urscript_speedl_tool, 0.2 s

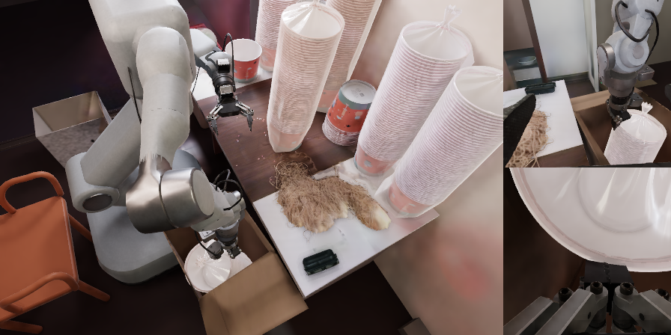R -41 1030 310, 9 99 -13, -55 16 82, 0. L -37 699 595, 21 16 -97, -98 0 -21, 100. Camera 919, 2 83 56, 100 -2 0

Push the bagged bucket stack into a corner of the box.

speedl(in_tool([0.002, -0.020, 0.004, 0.00, 0.00, 0.00]), a=5) # right
rq_move(255) # right
speedl(in_tool([0.000, 0.000, 0.000, 0.00, 0.00, 0.00]), a=5) # left
rq_move(0) # left
